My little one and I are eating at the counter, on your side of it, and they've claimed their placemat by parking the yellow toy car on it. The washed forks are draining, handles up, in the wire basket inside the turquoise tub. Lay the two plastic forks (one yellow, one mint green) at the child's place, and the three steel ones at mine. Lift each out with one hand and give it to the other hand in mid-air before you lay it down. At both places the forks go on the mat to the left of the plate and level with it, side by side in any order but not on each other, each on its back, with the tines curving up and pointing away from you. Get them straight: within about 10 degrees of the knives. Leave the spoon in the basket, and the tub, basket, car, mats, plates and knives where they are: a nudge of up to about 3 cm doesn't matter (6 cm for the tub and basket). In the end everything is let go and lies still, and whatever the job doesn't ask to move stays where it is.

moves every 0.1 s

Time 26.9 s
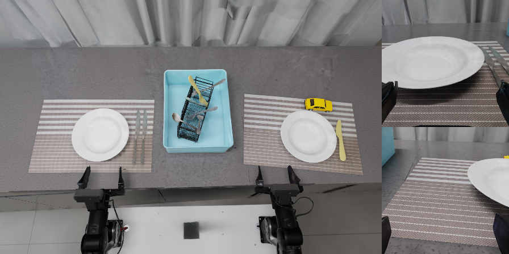C568 R579729302501521598600496500100 L432726303499516599600504501099

R496496502499498502495 L505496502499503501494
R493491503498497504495 L510491503498506501494
R484479509495494508482 L523480508496512503482
R476464514494491511484 L534466513495517504484
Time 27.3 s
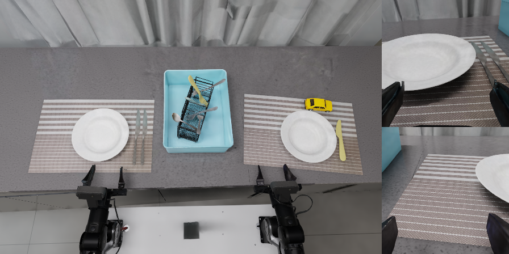C568 R576727304495527596600501505084 L436725304506521598600506492083

R468454521492490514474 L544454519495521506474
R464450526491490516481 L550449522495523507480
R460449531489491517474 L554447525496523508473
R457448533488491516481 L556448525496522509482
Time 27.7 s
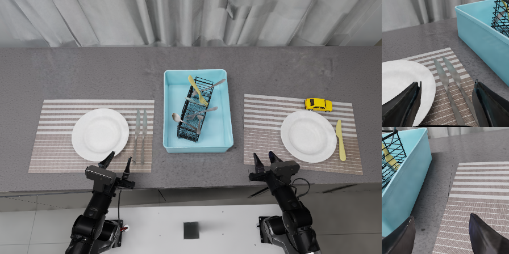C568 R563712312478537590597520516048 L451710311529530591594512467047

R455447533487493516483 L557449525497521510484
R454446531487494515491 L558449524498520510492
R458447527487496513500 L554450521499519510500
R463448523489497511500 L551451519500517510500
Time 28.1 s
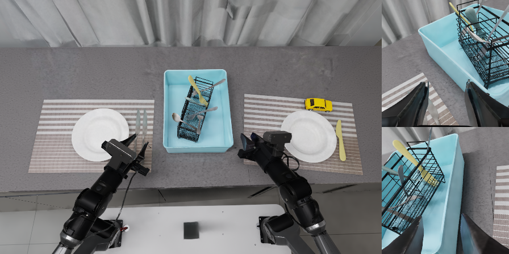C568 R548696323465547581591538517036 L469696319543539581582521446035

R474459515492498508500 L540460512501513507500
R483469508494498505500 L530468507501510504500
R492479502498499503500 L516480502501505502500
R497485498 L508484499502503500500
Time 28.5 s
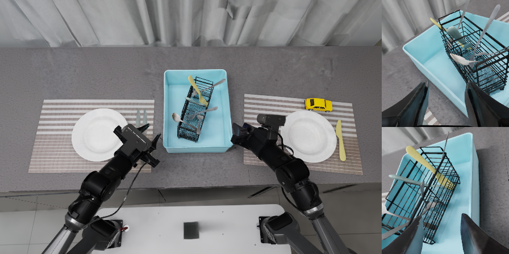C568 R542690327462553576589544514036 L477690323548543576574526438035

R500488497 L504487497
R501488497 L503488497501501497500
R501488497 L503487497501501497500
R501488497 L503487497501501497500
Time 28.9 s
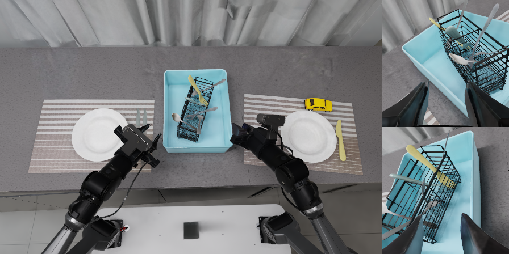C568 R541690326461553576588545514036 L478690323548544576574526438035

R501488497 L503487498502501497500
R502487498503500500500 L502487498502501497500
R502487498503500500500 L502487498502501497500
R503488498503500500500 L502487498502501497500
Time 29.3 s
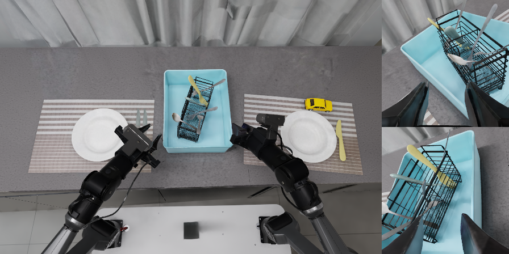C568 R541690326461553575588545514036 L478690323549544575573526437035

R503488498503500500500 L502487498502501497500
R503488498503500500500 L502487498502500497500
R503488498504500500500 L501487498501500497500
R503488498504500500500 L501487499501500497500
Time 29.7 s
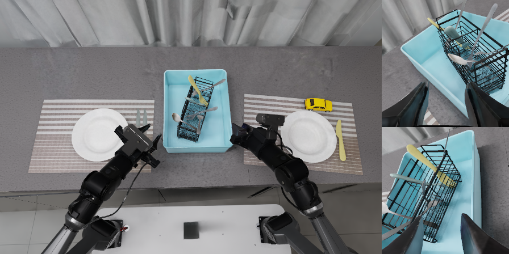C568 R541690326461553575588545513036 L478690323548544576573527437035

R503488498504500500500 L502487498502500497500
R503488498504500500500 L502487498502500497500
R503488498504500500500 L501486498502500497500
R503488498503500500500 L502486498502501497500
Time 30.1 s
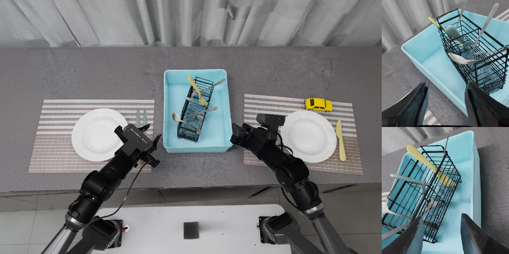C568 R541690326461553575588545514036 L478690323548544576574526438035

R502489498 L502486498502501497500
R502493498 L502486498502501497500
R502497498 L502486498502501497500
R501497499 L502487498502500497500
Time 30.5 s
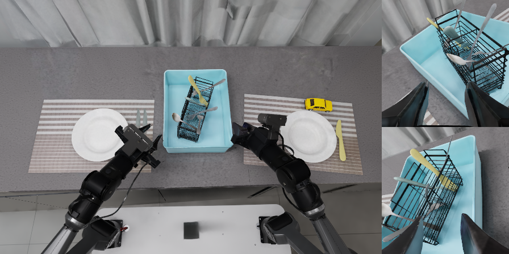C568 R541687326461551576588545514036 L478690323549544575573526437035

R501497499 L501487498502500497500
R501498499 L501487499502500497500
R501498498 L502487498502500497500
R501498498 L502486498502500497500
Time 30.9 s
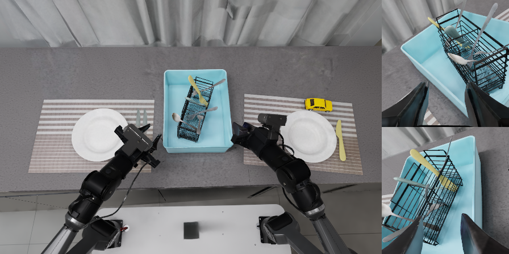C568 R542687326461551577588545515036 L478690323548544575573527437035

R501498499 L502486498502500496500
R501498498 L502486498502501496500
R501498498 L502486498502501497500
R501498498 L502486498502501497500
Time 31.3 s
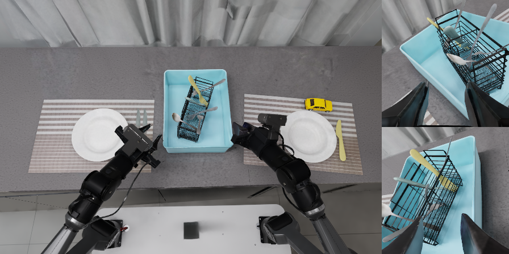C568 R542687326461551577588545515036 L478690323549544575573526437035

R501498498 L502486498502500497500
R501498499 L502487498502500497500
R501498499 L501487499502500497500
L502486498502501497500
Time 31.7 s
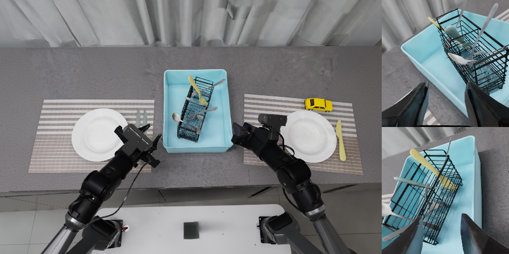C568 R542687326461551576588545515036 L478690323548544576574526438035

L502486498502501497500
L502486498502501497500
L502487498502500497500
L501487498502500497500
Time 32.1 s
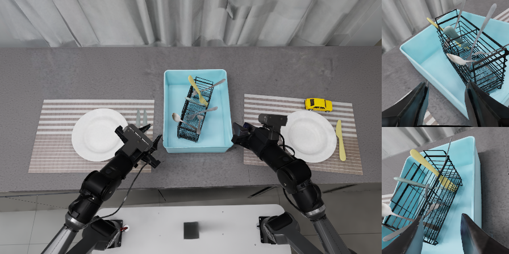C568 R542687326461551577588545515035 L478690323548544575573526437035

L501486499502500497500
L502486498502501497500
L502486498502501497500
L504486501500501498500
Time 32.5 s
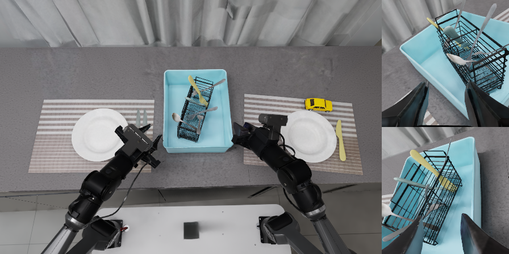C568 R542687326461551577588544515035 L478690323549545575573526437035

L505486504498502499500
L509484509495504500500
L513483512493507501500
L514483509494508500500
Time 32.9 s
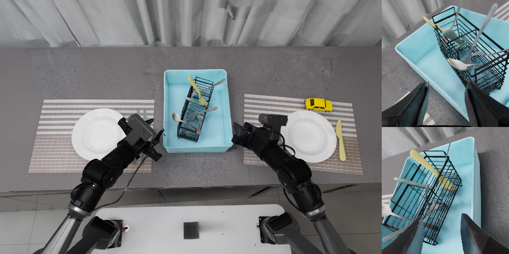C568 R542687326461551577588544515035 L481689327550552570570524433035

L513484504496508499500
L509485499498506498500
L506485496500503497500
L505485494501502497500
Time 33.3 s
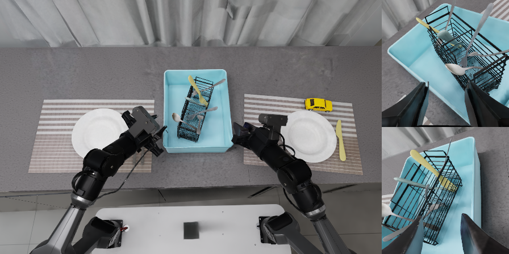C568 R542687326461551577588544515035 L482689329552555565566523428035

L504485494501502496500
L503485494501501496500
L503485494501501496500
L504485494501501496500
L504485494501501496500
L504486494501501496500
L503486494501501496500
L503486494501501496500
L503486494501501496500
L503486494501501496500
L503486494501501496500
L503487494501501497500
L502489495
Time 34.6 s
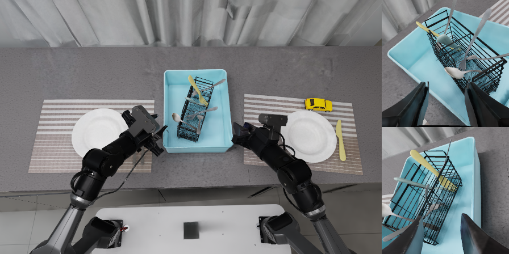C568 R542687326461551577588544515035 L483687329553554565566522428035

L501493496
L501495497
L501496497
L501496497
L501496497
L501495497
L501496497
L501496497
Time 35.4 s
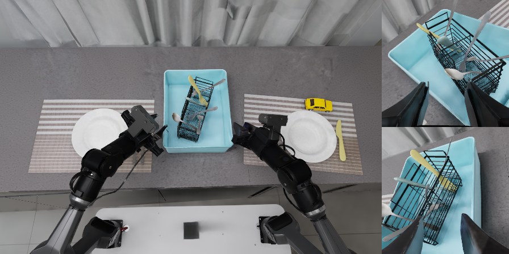C568 R542687326461551577588544515035 L483686329553554565566521428035

L501497498
L501497498
L504500502498504500500
L508502506495506501500
L514506514492513502500
L519510520489518502500
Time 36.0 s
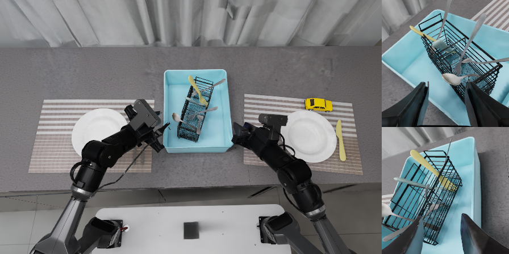C568 R542687326461551577588544515035 L485686331557556560562518424035

L518509517491519501500
L516506511493517499500
L510501502496511498500
L507498496497507498500
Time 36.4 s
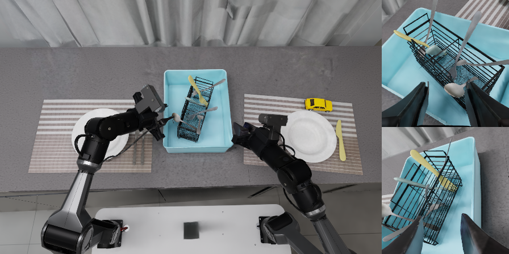C568 R542687326461551577588544515035 L489689338564562545548513413035

L505497493498504498500
L504497492498503497500
L504498492498503497500
L504498492498503497500
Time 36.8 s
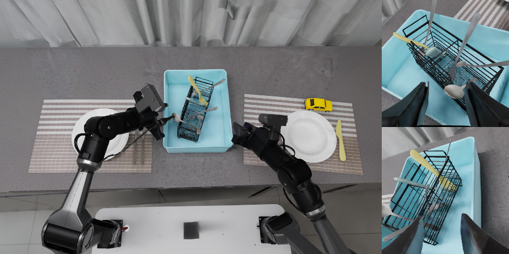C568 R542687326461551577588544515035 L489688338565561545548513413035

L504499492498503498500
L503500492497502498500
L503500492497502498500
L503499492497502498500
L503499492497502498500
L503499492498503498500
L503499492498503498500
L503500492498502498500
L504500492497502498500
L504500492497502498500
L504499492497502498500
L504499492497503498500
L503500492497502498500
L504499492498502498500
L504499492498502498500
L503499492498502498500
L503499492498502498500
L503499493498502498500
L504499492498502498500
L504499492498502498500
L504499492497502498500
L503499493498502498500
L503499493498502498500
L503499492498502498500
L504499492498502498500
L504499492497502498500
L503499492498502498500
L503499493498502498500
L504499492498502498500
L504499492498502498500
L503499492498502498500
L503499493498502498500
L503499493498502498500
L504499492497502498500
L504499492497502498500
L504499492498502498500
L503499492498502498500
L506500496498503497500
L508501500498504497500
L514502510498506496500
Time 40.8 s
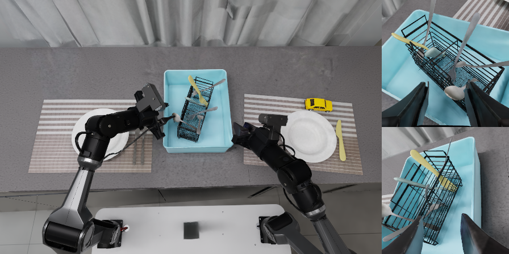C568 R542687326461551577588544515035 L490689339566561543546512412035

L519502518499508495500
L521502522500508494500
L521502522501509493500
L518499515501507493500
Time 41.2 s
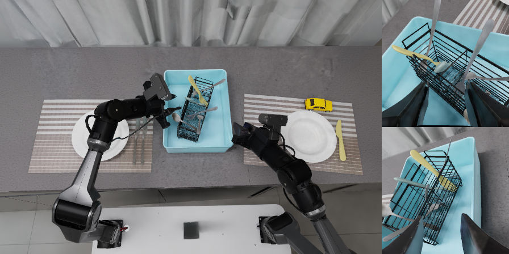C568 R542687326461551577588544515035 L496693349570559539541511409035

L514495509501506494500
L509491501501504495500
L506489495500503495500
L505488491500503495500
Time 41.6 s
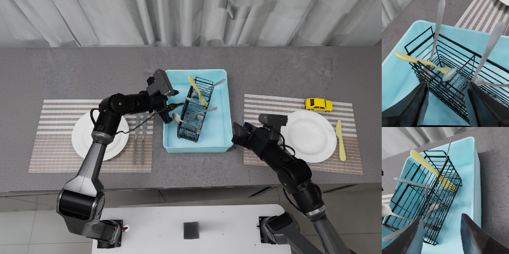C568 R542687326461551577588544515035 L497695353572558538539512409035

L504487490500503496500
L504488490500503496500
L504488490499502496500
L504489490499502496500
L504489490499502496500
L504489490500503496500
L504489490500503496500
L504489490499503496500
L504489490499502496500
L504489490499502496500
L503489490499502496500
R500499501 L507490490498505496500
R501499501 L510490491497507495500
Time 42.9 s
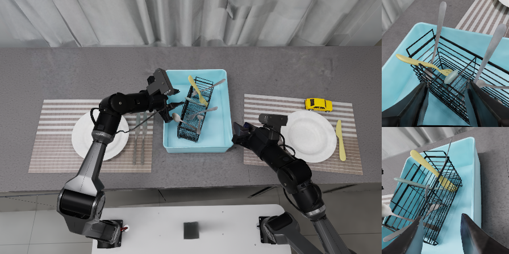C568 R542687326461551577588545515035 L498694354572557538539512409035

R501498502 L514491492494511494500
R501499502 L518492491492515493500
R501499502 L519494489492515494500
R501501502 L518494487493514494500
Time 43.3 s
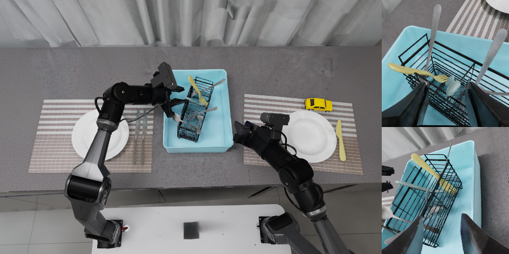C568 R543685326461550577588545515035 L502696357577558527530505405035

R501501502 L515492485495510495495
R500501503 L513489483497508495495
R500501503 L511487482498506495485
R500502503 L510485482499506495487
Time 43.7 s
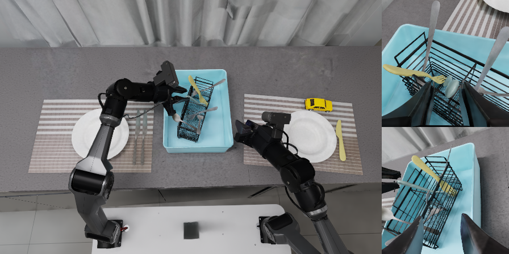C568 R543684327461550578588545515035 L503698358578558524528502404021

R501502504498501501500 L510485481499506495476
R501502504496502503500 L510485482499506495482
R502501505494506507500 L510485482499506495494
R503499506491509510500 L511485483499505495494
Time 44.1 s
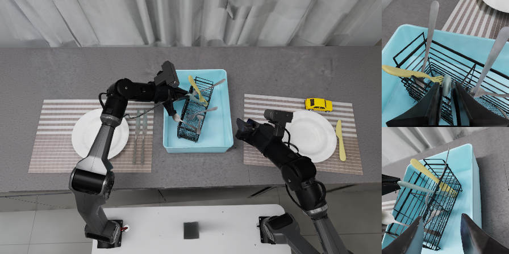C568 R544683328462550578587547513035 L504699358578558524527502404007

R505498507489512512500 L510485482499505495494
R507498508489513512500 L509484482499505495494
R508498508489514513500 L507481481499505495494
R508499509489515513500 L505479480499505495494
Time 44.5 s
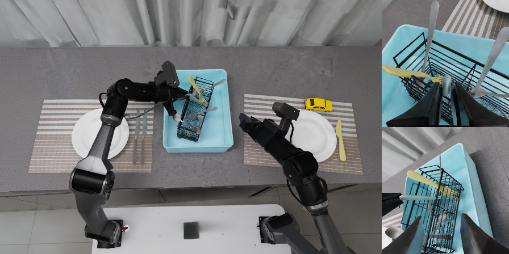C568 R546681330465553577578562492035 L504699358578558524527502404007

R508499509489515513500 L501470477500504494494
R509498509489515513500 L497460475501503494494
R509498508490516512500 L494447470503501493494
R509498508490516512500 L491437468505499492494
